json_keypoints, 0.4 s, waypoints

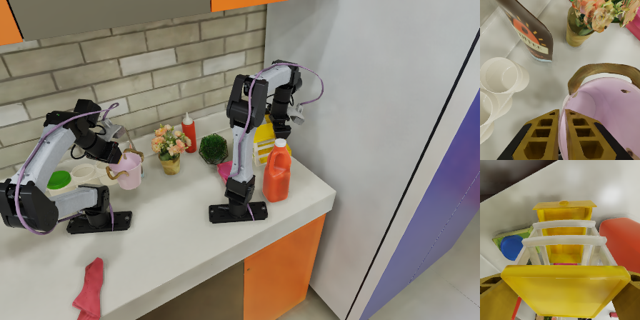R 233 -387 181, 2 11 -99, -99 -14 -4, 90. L 119 165 180, 39 -31 -87, -47 -88 10, 6. Camera -742 -157 848, 77 -8 -63, -10 -99 1
{"right": {"points": [229.7, -399.5, 300.1, 287.3, -379.3, 183.0, 177.9, -394.4, 178.7]}, "left": {"points": [72.9, 201.9, 284.0, 113.4, 153.7, 181.0, 125.5, 176.1, 178.4]}}

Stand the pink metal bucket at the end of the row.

{"right": {"points": [208.7, -293.0, 310.0, 245.7, -257.5, 192.6, 169.0, -304.1, 188.7]}, "left": {"points": [68.7, 255.2, 311.8, 123.7, 220.8, 210.4, 128.0, 240.2, 208.1]}}
